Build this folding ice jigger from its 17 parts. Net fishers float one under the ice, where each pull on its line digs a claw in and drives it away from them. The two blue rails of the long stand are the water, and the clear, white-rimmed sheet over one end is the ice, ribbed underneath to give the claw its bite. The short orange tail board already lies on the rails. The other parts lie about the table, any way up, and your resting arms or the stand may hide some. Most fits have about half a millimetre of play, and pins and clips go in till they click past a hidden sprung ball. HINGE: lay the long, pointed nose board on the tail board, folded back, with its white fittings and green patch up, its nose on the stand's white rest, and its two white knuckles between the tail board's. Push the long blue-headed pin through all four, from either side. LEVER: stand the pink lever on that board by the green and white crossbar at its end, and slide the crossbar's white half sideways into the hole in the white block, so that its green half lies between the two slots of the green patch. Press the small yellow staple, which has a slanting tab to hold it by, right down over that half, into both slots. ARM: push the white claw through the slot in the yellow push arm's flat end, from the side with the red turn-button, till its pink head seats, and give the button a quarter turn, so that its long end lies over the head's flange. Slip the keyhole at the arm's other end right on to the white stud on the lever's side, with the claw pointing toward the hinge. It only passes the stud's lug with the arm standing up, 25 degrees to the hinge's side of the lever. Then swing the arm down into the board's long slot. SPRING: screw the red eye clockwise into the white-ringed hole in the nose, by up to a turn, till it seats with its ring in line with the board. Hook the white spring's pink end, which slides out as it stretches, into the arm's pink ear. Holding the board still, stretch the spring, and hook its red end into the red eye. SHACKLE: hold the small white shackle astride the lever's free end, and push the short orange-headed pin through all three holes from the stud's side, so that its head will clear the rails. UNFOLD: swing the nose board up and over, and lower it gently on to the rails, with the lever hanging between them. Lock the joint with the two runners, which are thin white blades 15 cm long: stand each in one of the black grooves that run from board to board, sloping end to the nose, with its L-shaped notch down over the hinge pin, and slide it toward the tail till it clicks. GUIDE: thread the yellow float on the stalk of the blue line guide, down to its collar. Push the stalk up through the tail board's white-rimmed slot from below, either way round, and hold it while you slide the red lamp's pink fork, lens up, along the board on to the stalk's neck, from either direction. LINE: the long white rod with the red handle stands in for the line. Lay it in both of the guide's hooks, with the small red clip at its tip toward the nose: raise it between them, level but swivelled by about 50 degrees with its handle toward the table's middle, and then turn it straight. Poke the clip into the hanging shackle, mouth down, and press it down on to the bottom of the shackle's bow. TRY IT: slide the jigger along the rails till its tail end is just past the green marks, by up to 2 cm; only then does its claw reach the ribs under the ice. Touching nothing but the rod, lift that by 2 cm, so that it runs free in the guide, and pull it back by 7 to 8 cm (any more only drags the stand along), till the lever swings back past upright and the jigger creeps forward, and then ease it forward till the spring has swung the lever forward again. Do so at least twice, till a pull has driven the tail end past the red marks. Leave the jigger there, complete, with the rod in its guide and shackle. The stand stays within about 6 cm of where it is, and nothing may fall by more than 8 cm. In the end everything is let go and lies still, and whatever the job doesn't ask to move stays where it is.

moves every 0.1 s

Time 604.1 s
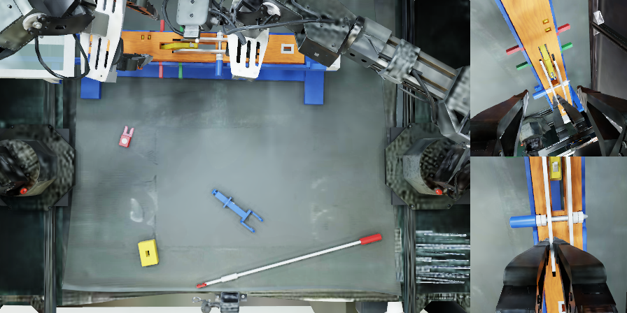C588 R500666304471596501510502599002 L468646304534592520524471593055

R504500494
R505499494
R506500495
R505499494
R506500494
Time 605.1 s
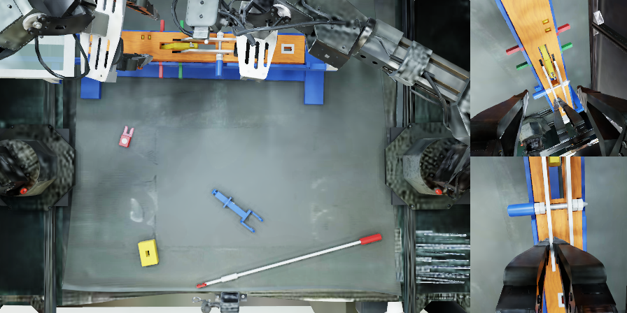C588 R503666304472596502511501599002 L468646304534592520524471593055

R506500494
R505499494
R503499494
R502500494
R502500495
R502499494
R502500495
R502500495
R502500495
R502499495
R502499494
R502500495
R502500495
R502499494
R502499494
R502499495
R501499494
R501500497500499500514
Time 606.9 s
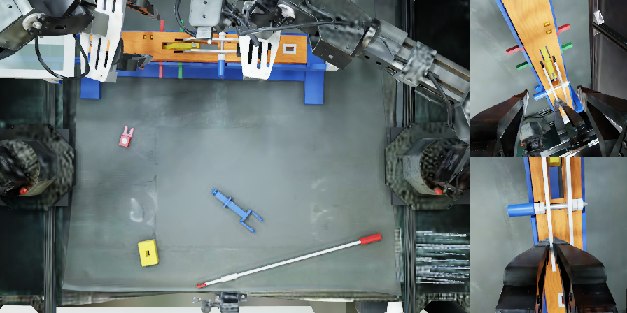C588 R505666304472596502511501599003 L468646304534592520524471593055

R500500499500500500510
R499500499500499500506
R498500495
R498500494
R498500494
R497499495
R497500494
R498500495
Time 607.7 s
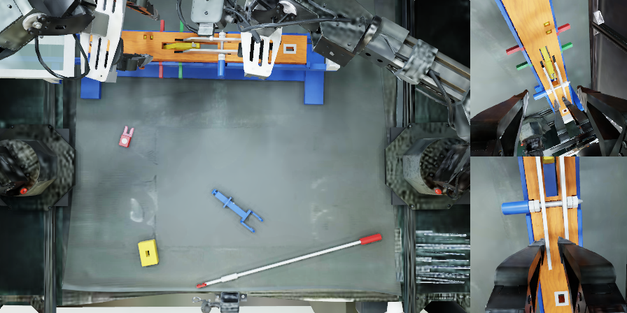C588 R505666305472596502512501599012 L468646304534592520524471593055

R498500495
R498500495
R498500495
R498500495
R498500496
R498500496
R499499497
R498499497
R499500497
R499500498
R499500497
R499500498
hold
R499499498
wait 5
R504486496499501500500 L497504487498507501500
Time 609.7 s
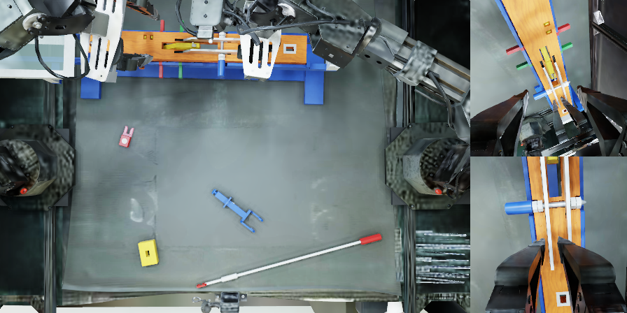C588 R505666305472596502511501599012 L468646304534592520524471593055

R506472490498501499500 L494507475496512501500
R506467490 L493508472495513501500
R501471479498504500500 L492511467495514501500
R498479468497507499500 L491514462494516501500
R497484469497505499500 L493513466495514501500
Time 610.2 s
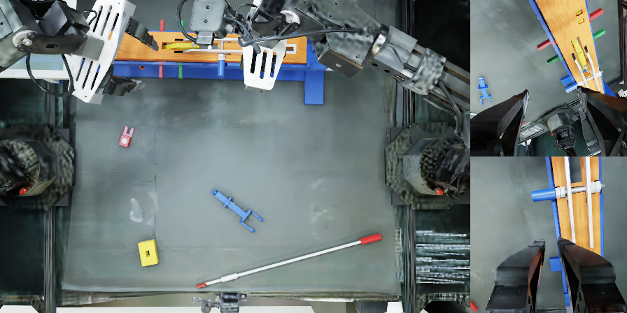C588 R507659295477597498517506598012 L465650292537593507543477587055

R496489467498505499523 L493513468495513501500
R498495467498507498523 L492516467495513501500
R498498464498508497512 L492517464494514501500
R499505461497507495500 L492517463494514501500
R499507461497507495500 L492519463494514501500
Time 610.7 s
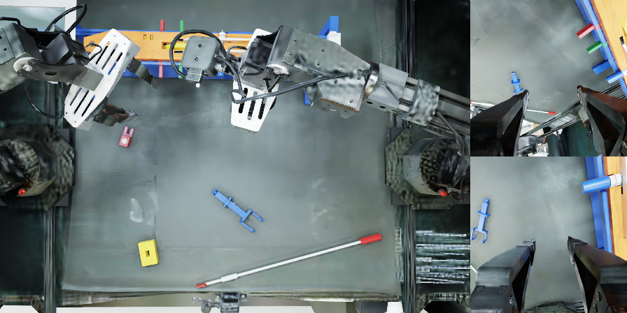C588 R505660279482598495528510595034 L462656278536593493560483578055

R500508463498507496500 L492519462494514501500
R500511463499507496500 L491520461494515502500
R499513465499507496500 L490522461494515502500
R498513465499506496500 L490522461494514501500
R499517466500506496500 L491522461495513501500
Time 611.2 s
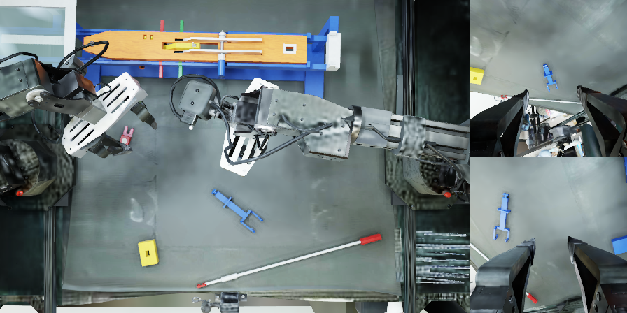C588 R505665262487599494540511591034 L459663262532592479575489565055

R499521467500507495500 L491522461495513501500
R498524467500506495500 L490524460494513502500
R498527469500506494500 L490524461494512502500
R498529470501506494500 L489525462495512502500
R499529471501506495500 L489525462495512502500
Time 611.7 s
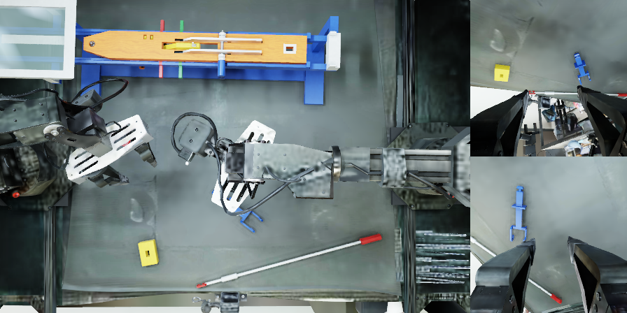C588 R504674247493600494550509586034 L456673246526591467586493550055

R499530471502506495500 L490525462495512502500
R498530471502506496500 L490526462495511502500
R498531472502506495500 L489527463495511502500
R498533473502505495500 L489527463495510502500
R499534474502505496500 L488529463496510503500
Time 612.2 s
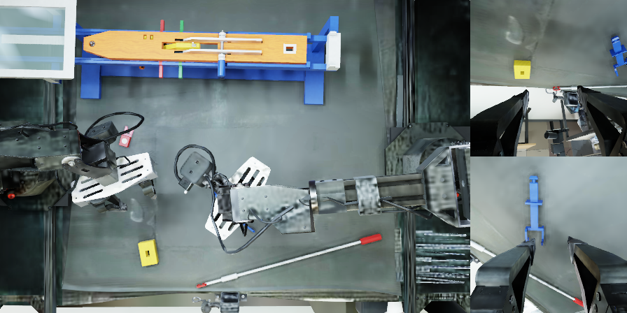C588 R503687233498600496558504581034 L453682230520589458593496535055

R499534475502505496500 L488528464496509503500
R500537481502504497500 L488528464496509503500
R500539486502503497500 L489529466497509503500
R500537490502502498500 L489528468497508503500
R500528495502502498500 L490521477498505503500
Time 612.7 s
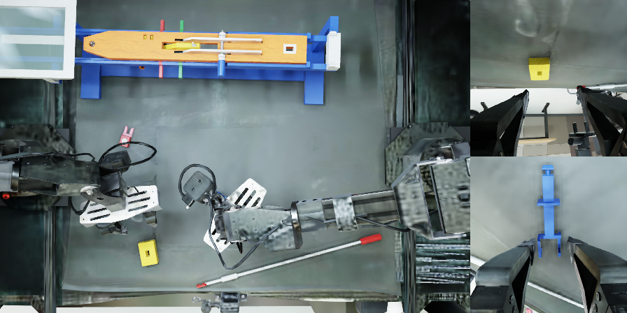C588 R502701225501600497562502578034 L450693216512587452597499523055

R501516499 L492519482499504502500
R501507502 L494519486499502502500
R501504503 L494519486499502502500
R501504503 L494516489499502502500
R502505503 L493514491499502503500
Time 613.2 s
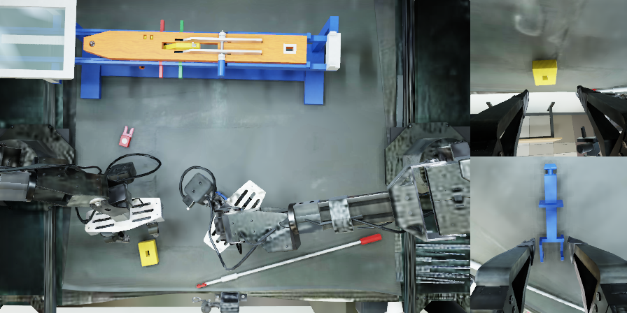C588 R502703224501600498563501578034 L450699210511586451598499519055

R501504503 L494512492
R501503503 L494511493
R501502502 L493511493
L493510493500502502500
L494510493
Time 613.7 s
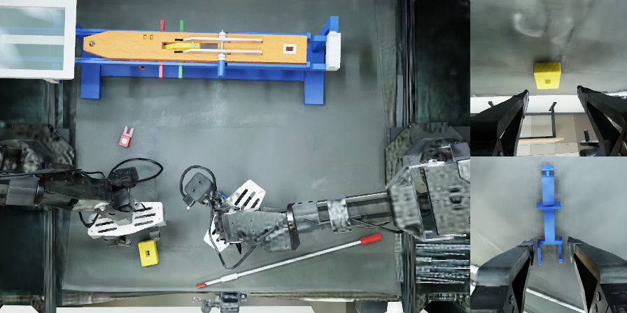C588 R503704225502600499563500578034 L449702207509586451598500518055

L494508495
L494506497
L495504499
L495504499
L494504499
L494504499
L495503499
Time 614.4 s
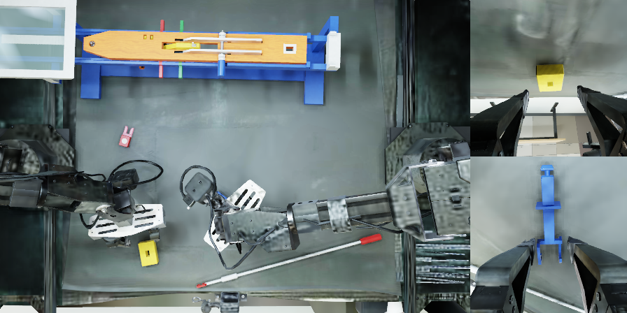C588 R503704225502600499563500578034 L449703207508586450598501518055

L497502499
hold
L498501500
hold
hold
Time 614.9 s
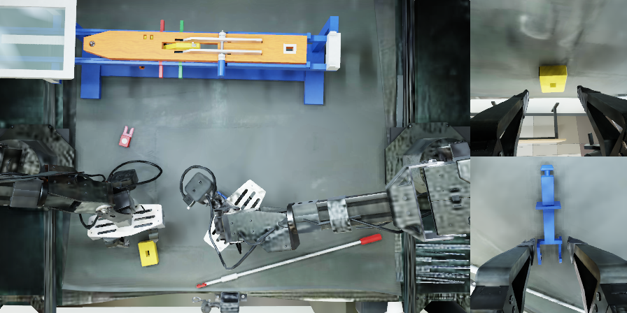C588 R503704225502600499563500578034 L448704206507586450598502517055

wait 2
R500508499 L501507496
R500514499 L502513493
R499516500 L502514492500500499500
R499514500501500500500 L502513493
R500511499 L502511494
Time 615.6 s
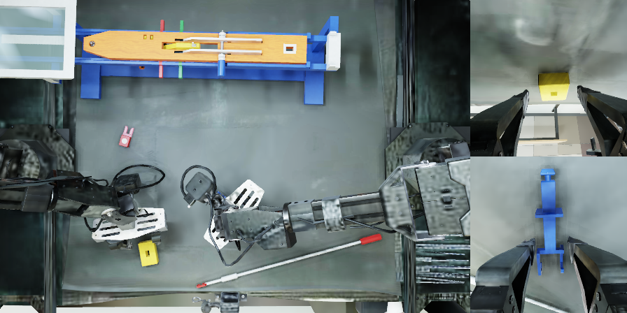C588 R502709225502600499563500578034 L448709204507586450599501517055

R500510500 L502509495501500499500
R500509498 L501508496
R501507497 L501506496
R500507498 L501506496
R500507498 L502507496
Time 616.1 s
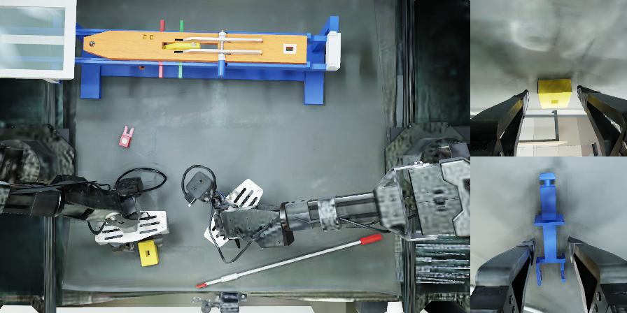C588 R502713225502600499563500577034 L449712202508587451599501517055

R501506498 L501505498
R501502498 L500502499
hold
R500500498
R500500498
R500499498
hold
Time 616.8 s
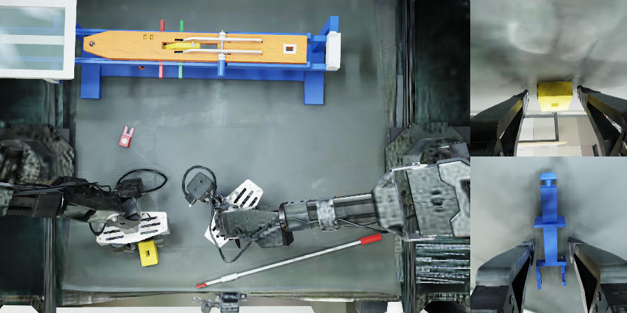C588 R502714225502600499563499578034 L449713201508587451599501517055

hold
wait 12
R500500500500500501466 L500500500500500500460
R500500500500500501466 L501500500500500500460
R499500500500500501481 L501500500500500499460
R500499500500500500489 L501499500500499499464
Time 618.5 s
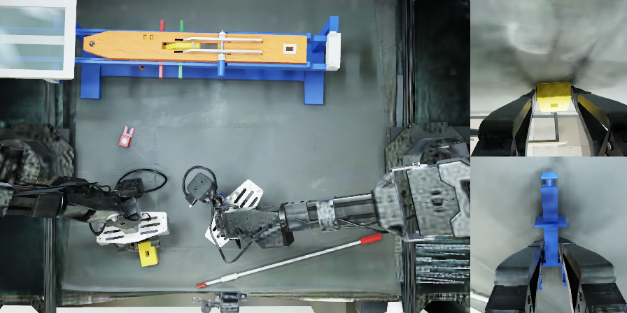C588 R502714225502600499563499578012 L449713201508587451599500517037

R500499500500500501489 L501500501500499500464
R500499500500500501489 L499500500500500500464
hold
hold
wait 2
R500485499502499501490
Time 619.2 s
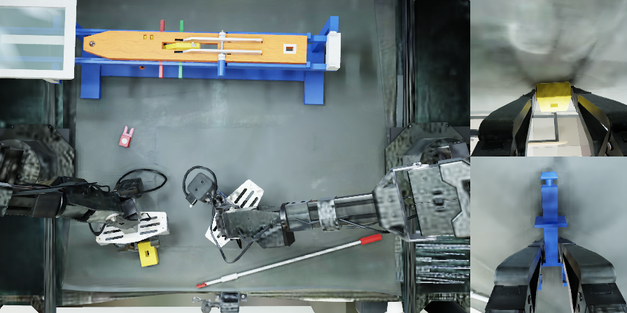C588 R502714225501600500563499578012 L449713201508587451599500517037

R500469498504499502490
R499462498504500503490
R496464495509499507490
R494468495514497510490
R495471493517495513490
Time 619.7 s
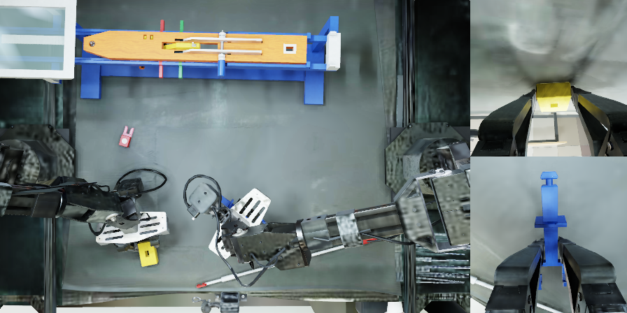C588 R503702224494599514562493578012 L449713202509587451599500517037

R497473492517495514490
R498476494514495514490 L502486501500501500490
R499480497512495512490 L505471502499502499490
R498483499510495511490 L507463502498502497490
R498483499509495511490 L517462507497504494490
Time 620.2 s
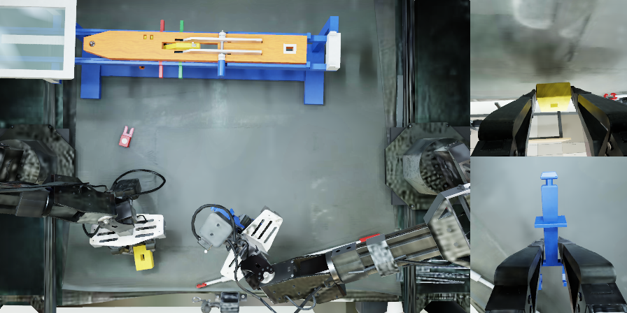C588 R503693221474591531558489581012 L448705201508586449599499513037

R498483498509495512490 L526464511497506491490
R498483497508495512490 L530466514496506490490
R498482496507493512490 L530466515497507489490
R498483497507493512490 L530466514497508489490
R498484498507493512490 L529467514497507489490
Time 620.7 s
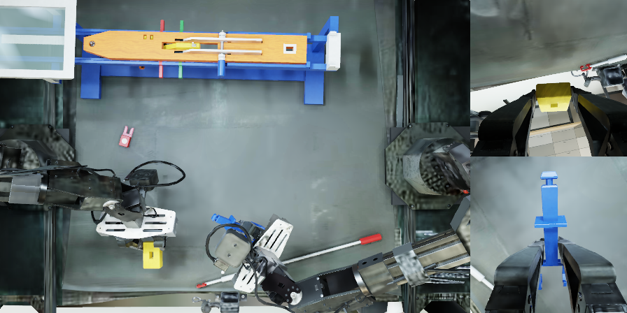C588 R503686219455581538553491584012 L458691207513582445599485501037

R499484497506493512490 L529467514497507488490
R499484497506492512490 L531465515497507487490
R498485497505492512490 L529467514498507488490
R498485496505491512490 L530466515498507488490
R498484496505491512490 L530466515499508487490
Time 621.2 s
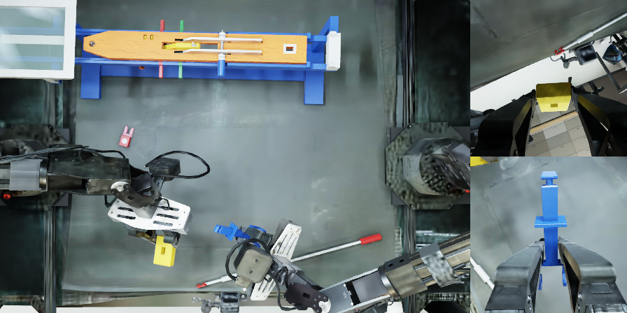C588 R502679217437568536545494589012 L468678212519578440594468488037

R499485496504491511490 L528469515499506488490
R499491498503494507490 L529469515500506488490
R499498500502497503490 L530467515500507487490
L528469514500506488490
R498501501 L527470515500506488490
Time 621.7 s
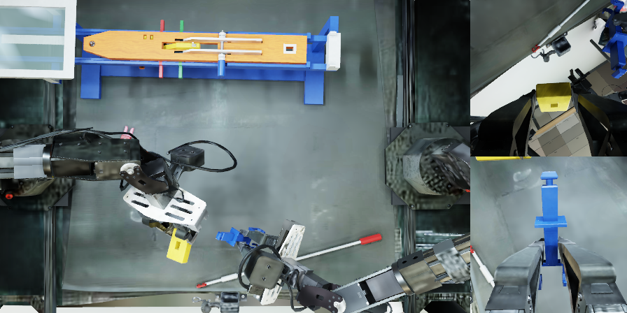C588 R503676216429562533539496592012 L478666217524575438586453477037

R498500501 L525472514501506488490
R498501501 L523473513501505489490
L520477512501504491490
L519484510501503493490
L519488508501502493490
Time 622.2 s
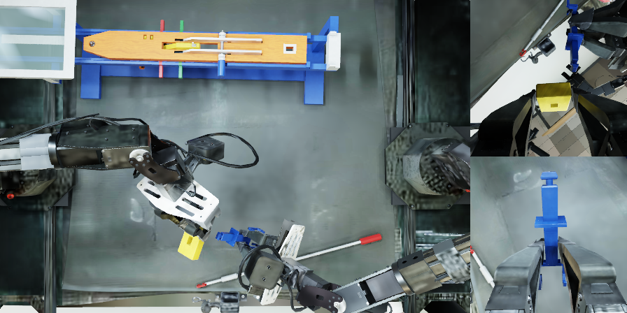C588 R502676216429562533539495592012 L485659220527573437577445470037

L517490507501502494490
L516492506501501494490
L515492506500501495490
L515492507500500495490
L514492507500501495490
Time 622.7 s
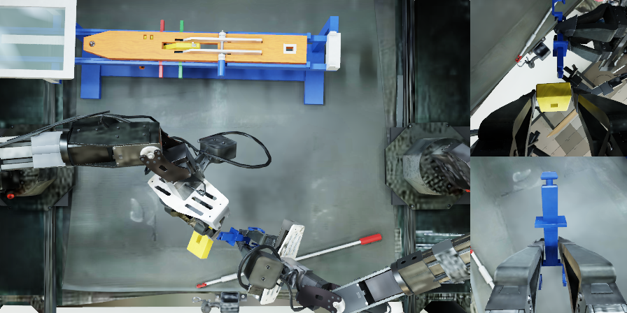C588 R502676217429562533539495592012 L489658221529572437574441467037

L514492507500500495490
L511492506500500496490
L508493506500499497490
L507493506
L506493505
L506493505
